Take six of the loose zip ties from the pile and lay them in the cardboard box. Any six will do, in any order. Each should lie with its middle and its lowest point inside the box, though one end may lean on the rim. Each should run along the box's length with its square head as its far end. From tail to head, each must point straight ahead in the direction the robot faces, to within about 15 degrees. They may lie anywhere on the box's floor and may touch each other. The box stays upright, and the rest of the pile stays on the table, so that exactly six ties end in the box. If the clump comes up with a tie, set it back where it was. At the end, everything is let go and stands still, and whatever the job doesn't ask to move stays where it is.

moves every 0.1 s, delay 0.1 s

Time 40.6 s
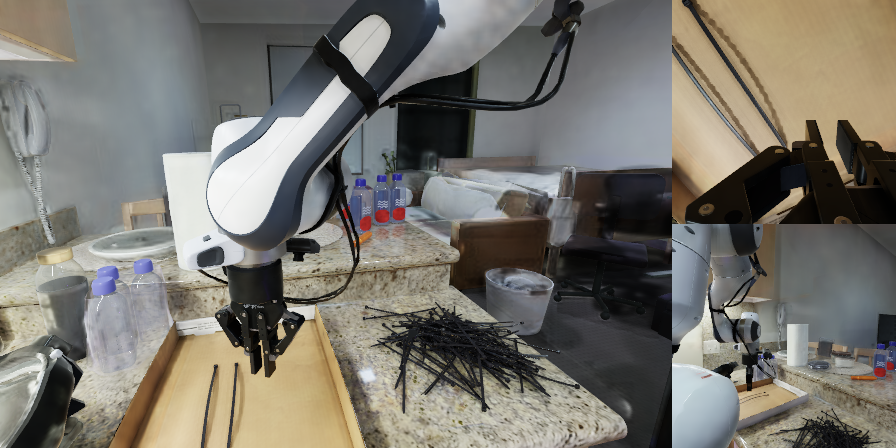C514 R474582357501600498594498465018e564455310

R535501523502523501500
R530501519502520501500
R532501521502522502500
R534501523503524502500
R529501519503520502500
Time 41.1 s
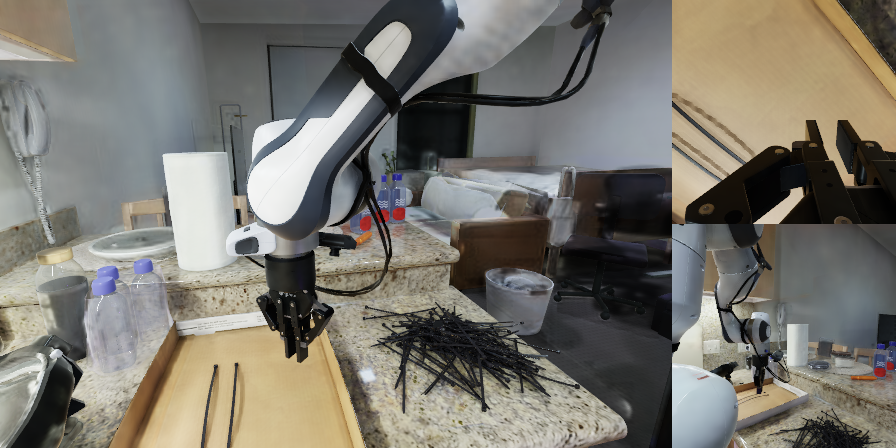C514 R485582366502600497583497444018e568453310

R531501522503522502500
R533501523503523502500
R528501520502520502500
R531501522502522502500
R533501524503524501500
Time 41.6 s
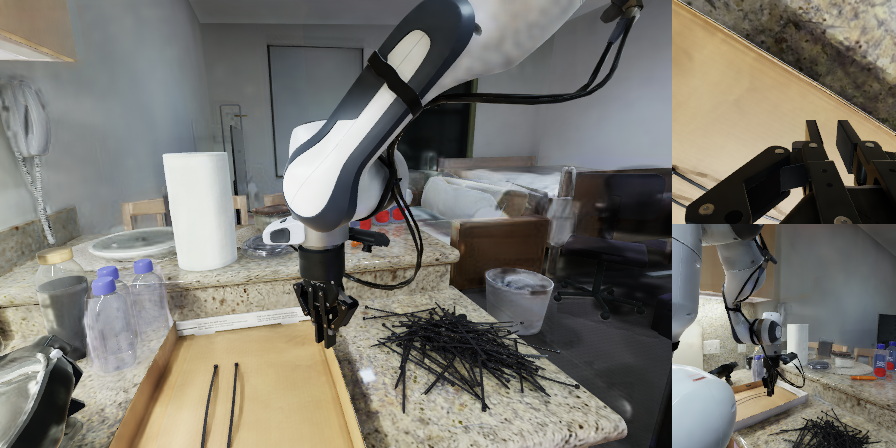C514 R496582375501600497567497426018e571452309

R528501520503521501500
R530501522503521501500
R532502524503523501500
R527502520503520501500
R530502522503522502500
